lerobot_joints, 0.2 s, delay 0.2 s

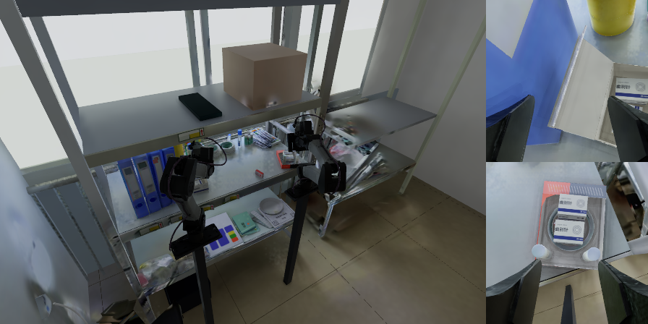R joints -23 22 24 -35 -1 0, 189 -386 138, 78 -31 -54, -37 -93 -1, 62. L joints -41 70 29 13 -52 -4, 313 214 148, 93 23 -29, 15 -94 -30, 78. Camera -678 503 901, 69 -43 -58, -53 -85 0
{"right_j1.pos": -23.0, "right_j2.pos": 22.1, "right_j3.pos": 24.5, "right_j4.pos": -35.0, "right_j5.pos": -1.5, "right_j6.pos": -0.2, "right_grip.pos": 72, "left_j1.pos": -41.0, "left_j2.pos": 70.2, "left_j3.pos": 29.4, "left_j4.pos": 13.1, "left_j5.pos": -51.8, "left_j6.pos": -4.2, "left_grip.pos": 90}

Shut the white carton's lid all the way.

{"right_j1.pos": -23.0, "right_j2.pos": 22.1, "right_j3.pos": 24.5, "right_j4.pos": -35.0, "right_j5.pos": -1.5, "right_j6.pos": -0.2, "right_grip.pos": 72, "left_j1.pos": -41.7, "left_j2.pos": 77.4, "left_j3.pos": 29.5, "left_j4.pos": 9.5, "left_j5.pos": -52.3, "left_j6.pos": -7.4, "left_grip.pos": 90}
